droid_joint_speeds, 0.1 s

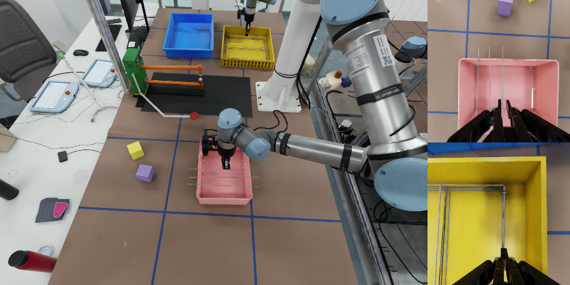R joints 14 -133 102 -15 100 83, 161 -690 42, 1 2 -100, -4 -100 -2, 4. L joints -57 -69 -116 -115 -127 -47, 339 617 156, 0 0 -100, 5 -100 0, 17. Camera 386 1100 1007, 1 -58 -82, -100 -4 2

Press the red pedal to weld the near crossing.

[-0.02, -0.02, 0.02, 0.00, -0.03, -0.03, 0.80, 0.00, 0.00, 0.00, 0.00, 0.00, 0.00, 0.81]
